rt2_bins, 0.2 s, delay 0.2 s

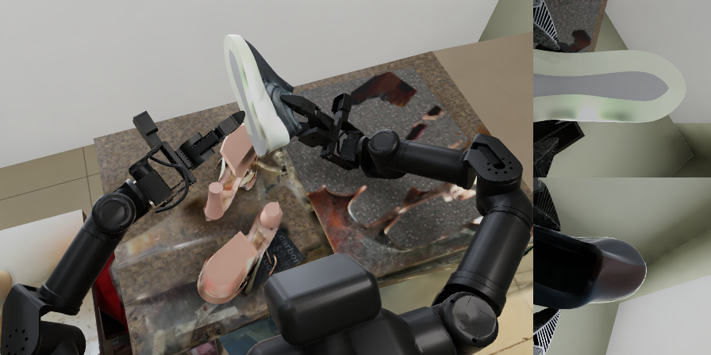R 571 -79 284, 39 75 53, 45 35 -82, 83. L 541 -18 295, 45 -89 3, -48 -21 85, 95. Camera -81 129 1017, 52 -16 -84, -30 -95 0

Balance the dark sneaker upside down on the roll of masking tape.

0 128 128 128 128 128 128 141 128 128 128 128 128 128 0
